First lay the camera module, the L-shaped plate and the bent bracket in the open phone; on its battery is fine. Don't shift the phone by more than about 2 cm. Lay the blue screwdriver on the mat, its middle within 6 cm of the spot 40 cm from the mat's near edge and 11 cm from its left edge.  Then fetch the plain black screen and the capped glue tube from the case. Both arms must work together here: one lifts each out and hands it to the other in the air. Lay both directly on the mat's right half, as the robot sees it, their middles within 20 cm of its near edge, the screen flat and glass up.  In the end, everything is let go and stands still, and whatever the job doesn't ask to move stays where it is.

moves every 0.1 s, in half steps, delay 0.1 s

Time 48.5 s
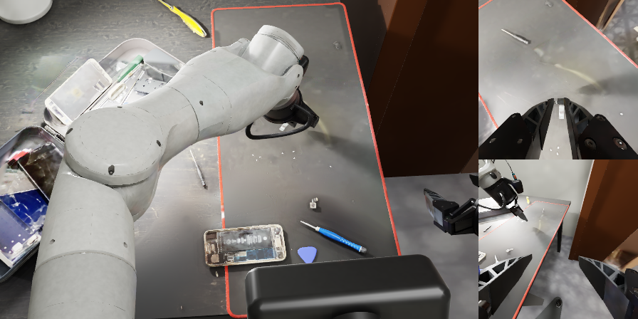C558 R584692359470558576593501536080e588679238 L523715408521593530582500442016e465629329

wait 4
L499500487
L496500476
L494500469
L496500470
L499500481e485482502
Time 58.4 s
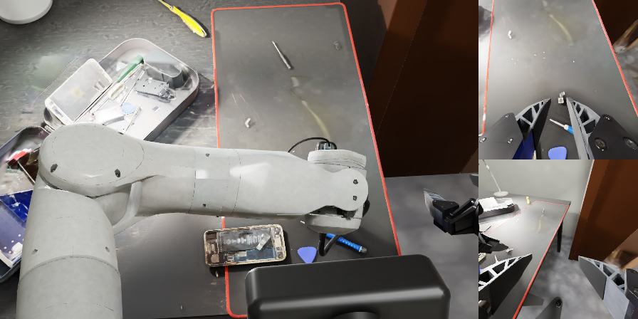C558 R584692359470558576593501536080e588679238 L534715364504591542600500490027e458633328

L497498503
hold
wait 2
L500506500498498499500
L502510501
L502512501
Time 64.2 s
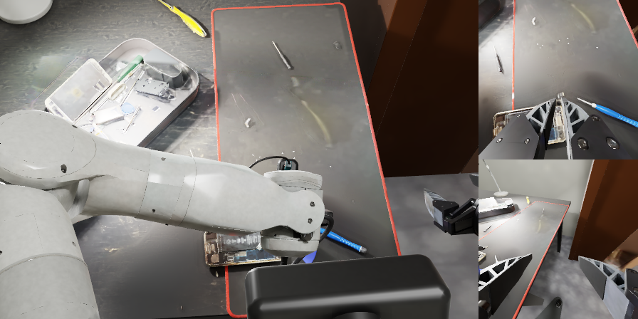C558 R584692359470558576593501536080e588679238 L517714355504591542600499493009e444625325

L475502485
L473502484e483484495
L475502487e485484496
L474500488
L479500488
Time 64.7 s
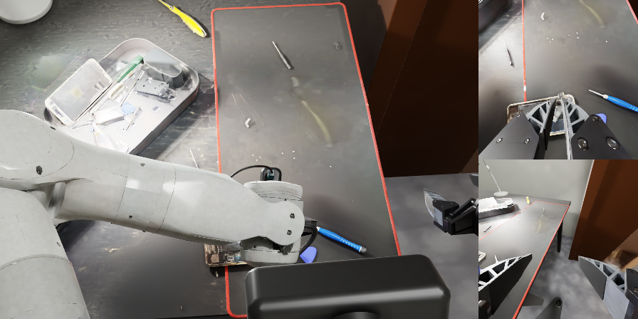C558 R584692359470558576593501536080e588679238 L511714352504591542600499493009e439623324

L481502488
L482502491
L483502493
L485500494
L491500495
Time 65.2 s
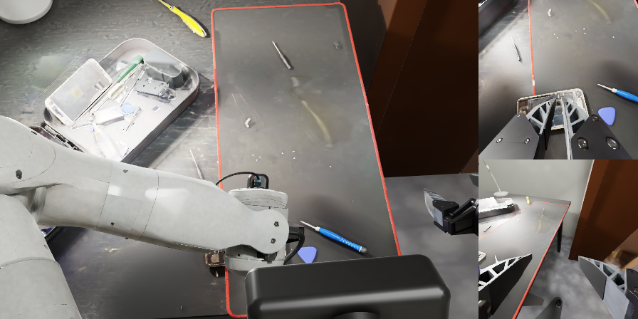C558 R584692359470558576593501536080e588679238 L507714350504591542600499493009e435622322

L493504496
L493508496
L491508495
L491508493
L491508493
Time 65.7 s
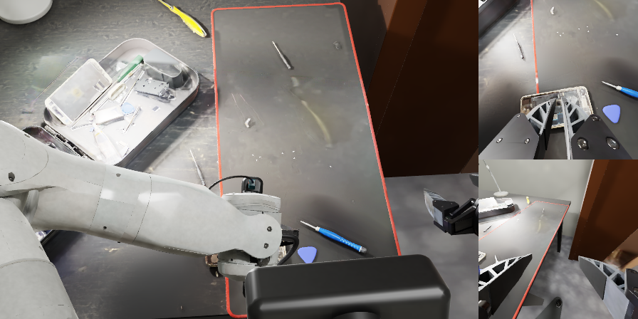C558 R584692359470558576593501536080e588679238 L505715349503590543600499493009e433622321

L491508493
L491508495
L495506496
L497508497
L499512498
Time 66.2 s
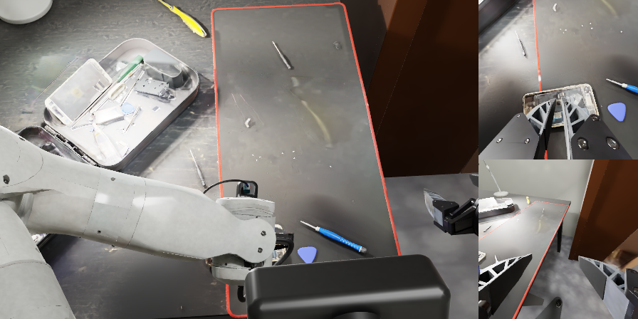C558 R584692359470558576593501536080e588679238 L503716348504590542600499493009e432622320

L497514497
L496512499
L498512499
L498512499
L498508499
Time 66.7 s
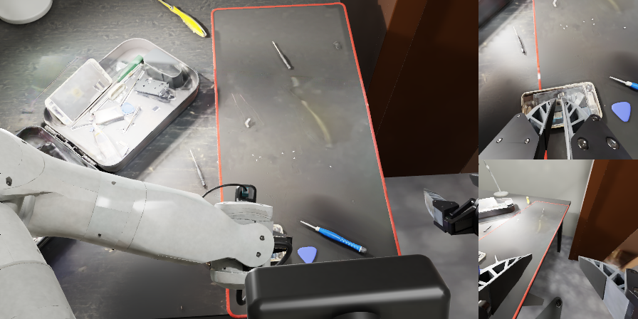C558 R584692359470558576593501536080e588679238 L503719347504591542600499493009e432623320

L500504500
hold
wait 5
R488504497498496499460 L500500500499500502516
R479510494497492497460 L500498500499500502516
R476512491497490495471 L500498500498498499510
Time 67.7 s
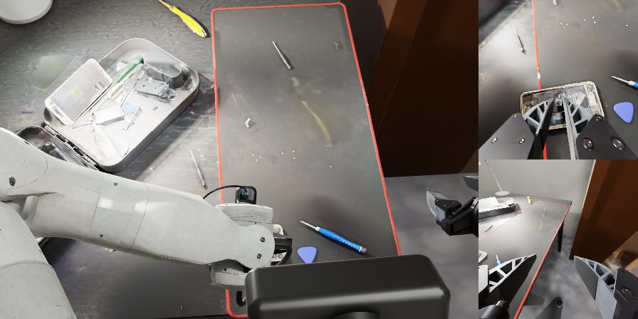C558 R583693359469558575593501538055e588678238 L503719347503591542600500493019e433623320

R483508493499494498490
R483508493497492497500 L500490508
R477510491497490497500 L499482512
R476510491495490495500 L499478518
R474510490495488495500 L499478518
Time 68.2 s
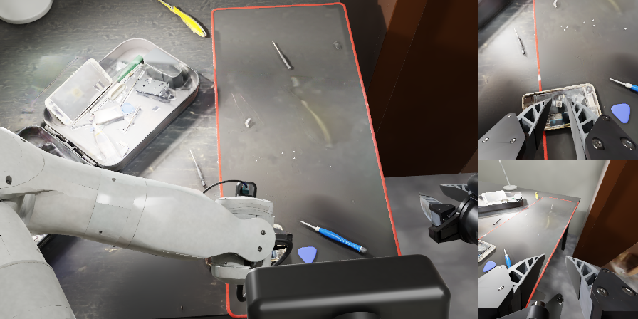C558 R577695357465561571590500544036e590677237 L503717348503591542600500493024e432622320

R479508494497490497500 L500482515
R485508496499494498500 L500490521
R487508494499494498500 L499498527
R485508494497494497500 L501498532502502501500
R485508496497492497500 L502498530
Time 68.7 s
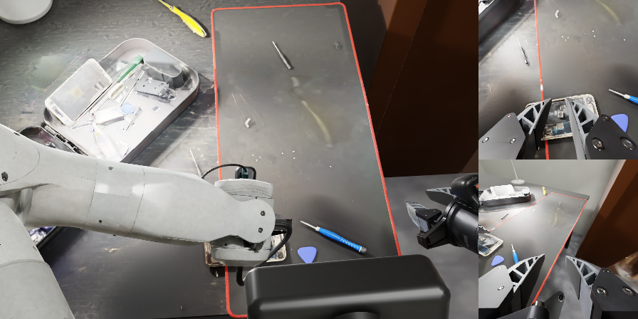C558 R572698355461564566586499551036e593676238 L503715354503591542600500493024e432621320

R483506495499492498500 L502498530
R485506496499494498500 L501498532
R485508494497494497500 L504498530
R487506494497492497500 L504496528
R485506496499492498500e500504506 L502498528
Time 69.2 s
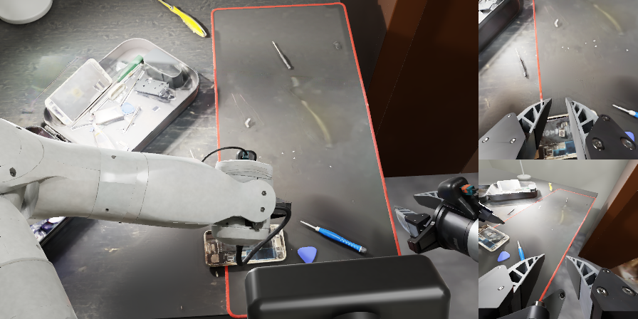C558 R568699354458566562582499557036e595676238 L503715362503591542600500492024e434620321

R484508498499494498500e496504507 L502498530500502500500
R482506497499494498500 L502498530
R485506496497494497500 L504498530
R485506496497492497500 L504498530499502498500
R485506496499492498500 L504498530e502508501
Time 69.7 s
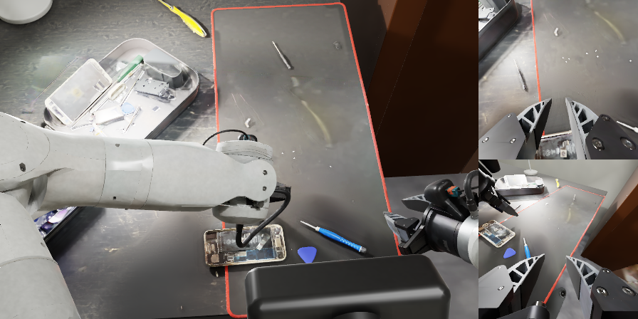C558 R563701353456569558579498562036e597676240 L503715369504591542600500490024e435620322

R487508496499494498500 L501496532
R487508496497494497500 L501500527
R487506496497494497500 L502500528500502500500
R487506496499492498500e495506509 L502500528
R487508496499492498500e493506509 L504498530500502500500
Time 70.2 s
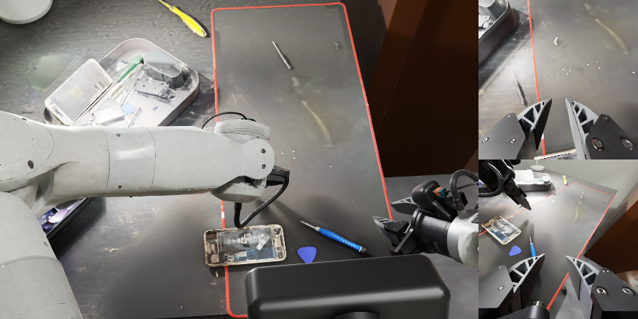C558 R560703351454571554574497567036e599676242 L503715376505591542599500489024e437621323

R484506499499494498500 L504498530
R484506498499494498500 L504498530500502500500
R487506496497494497500 L504498530
R487508496497494497500 L504498530500502500500
R488506499499494498500 L502498528501504498500
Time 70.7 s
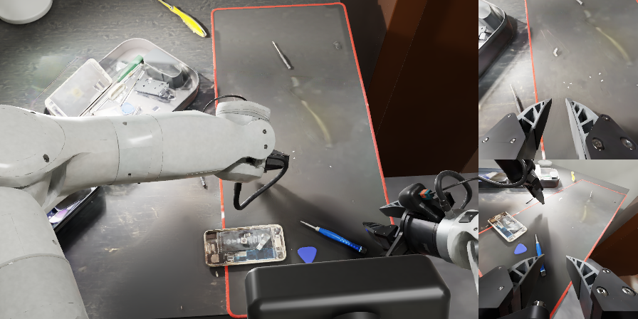C558 R555705350453573550571498571036e599676244 L503715384505591541599500487024e440621324

R488508497499492498500 L502500528
R488508497497492497500 L502500530500502500500
R488508499497492497500e498508516 L504500530500504500500
R488508499497492495500e493508517 L502498530
R485506500499492498500 L502498530500504500500
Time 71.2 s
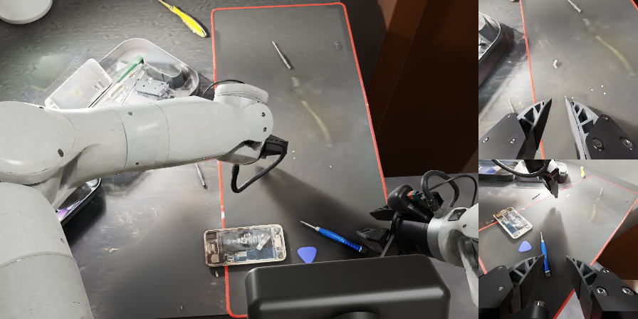C558 R552707349452576544565498576036e601677247 L503715391507591541599500484024e443621325

R485506500499492498500 L504500528
R492506500499494498500 L502500521
R492506500497492497500 L502500521500502500500
R492510500497490497500 L504500524500504500500
R493508502497490495500e498506520 L504500524e510512503
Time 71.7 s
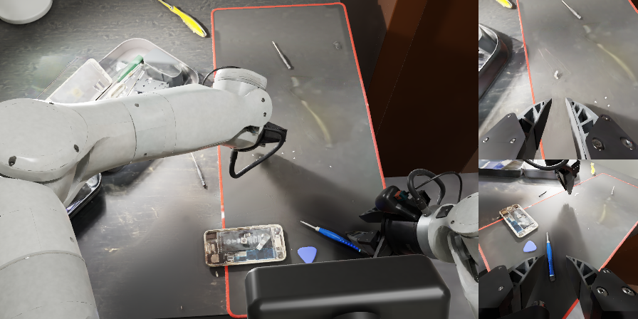C558 R549709348450577539560499580036e602677251 L504715398508591541598500481024e446622327

R491508502497492495500e493508519 L503500520500504500500e508512502
R488504505498492499500 L503500518
R491504502498492499500 L503500518
R498502501 L504500509
R496504501499496498500 L504500507
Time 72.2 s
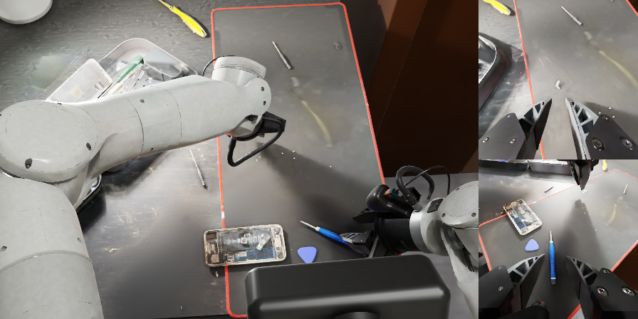C558 R547710348449579534554499584036e602678255 L504715402509591541598500479024e448623327

R494506500499494498500 L503500511500502500500
R495506503 L504498514
R498506501499496498500 L503500511500502500500
R496506501499494498500 L504500509
R497504503 L502502509
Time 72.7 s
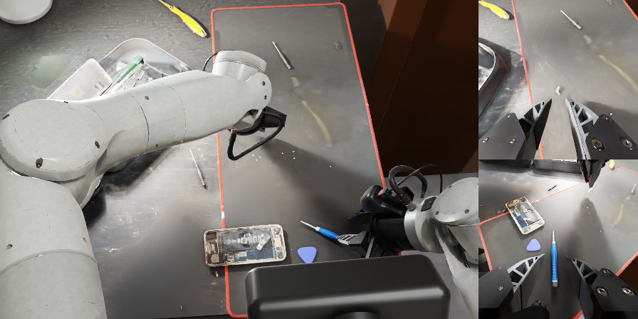C558 R545712348449581530550500586036e603678257 L504715405509591541598500478024e450623328

R498504501499496498500 L502502509
R498504501 L500502506500502500500
R499504504499498498500 L500502506
R498506501 L500502506
R498506501500498500500 L502502509
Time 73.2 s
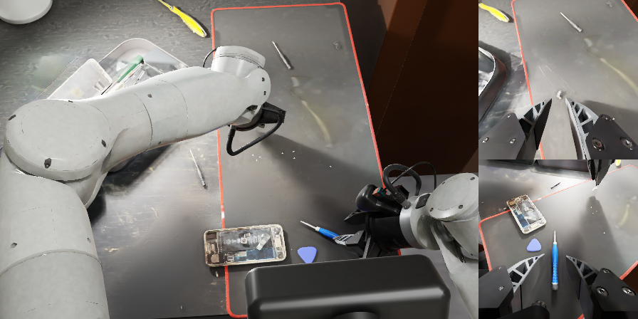C558 R544713348449582528548500588036e604678259 L504715408510591541597500477024e451624328

R498508501 L502502509
R497506503500498500500 L502502509
R495506503 L502502507
R498504501 L501502504
hold
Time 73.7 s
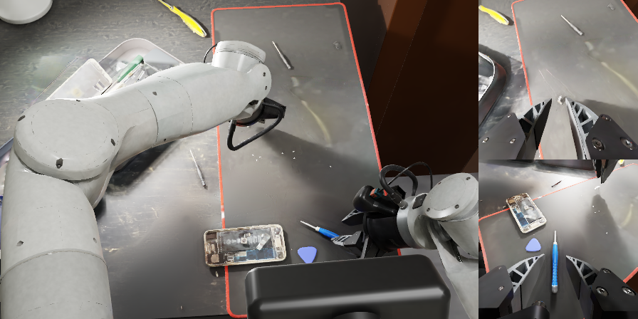C558 R544715349449582527547500588036e604678260 L504715410510591541597500477024e453624329

hold
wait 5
R500506500 L502506499500502500500
R500512500 L502510499
R501514498 L500512500498502499500
R501512496 L500510500
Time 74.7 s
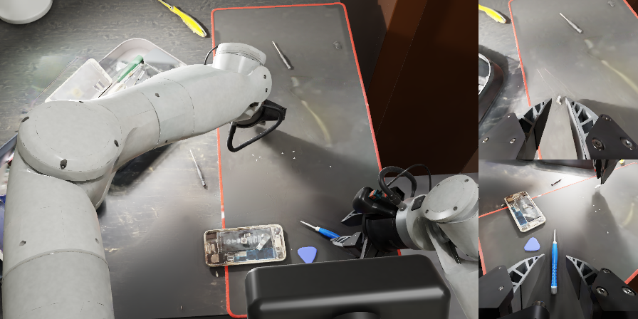C558 R544716349449582527547500588036e603678259 L505717409511591540597500475024e454625329

R501512496 L498508501
R501508498 L500506500
R500506500498500499500 L500506500502502501500
R502508501 L501506502
R502508501 L502508501
